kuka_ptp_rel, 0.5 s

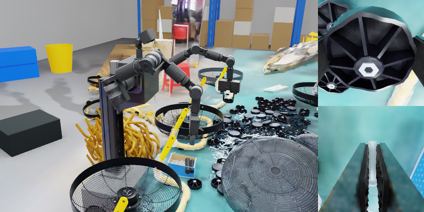R joints 27 82 98 66 -17 54 -7, 500 -330 101, -4 -4 -100, 23 -97 3, 5. L joints -33 78 97 -49 9 -70 -73, 614 460 104, 1 14 -99, -100 9 0, 63. Torso joints 479. Base. Head 0 60. Camera 786 -1783 849, -29 89 -34, 95 31 0

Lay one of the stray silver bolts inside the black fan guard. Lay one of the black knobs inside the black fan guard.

R: PTP_REL {A1 0.54, A2 2.41, A3 -0.05, A4 -3.90, A5 2.83, A6 5.58, A7 6.00}
R: GRIP(0.0)
L: PTP_REL {A1 -1.58, A2 2.62, A3 -0.74, A4 -1.45, A5 -0.07, A6 -2.07, A7 -2.12}
L: GRIP(22.7)
